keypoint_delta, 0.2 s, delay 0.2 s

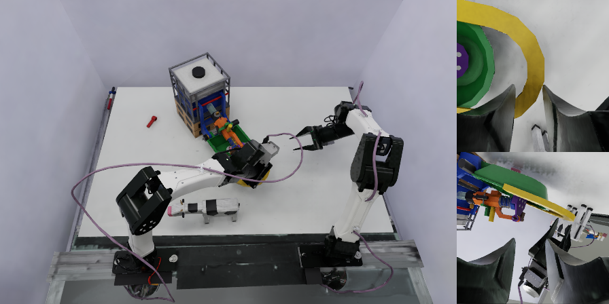R 264 842 549, -77 64 5, 26 39 -88, 36. L 117 878 430, 53 75 40, 67 -8 -74, 33. Camera 981, 2 86 52, 100 -2 0

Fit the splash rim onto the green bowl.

R500500500499499504501502496 L499493496503497500510497494
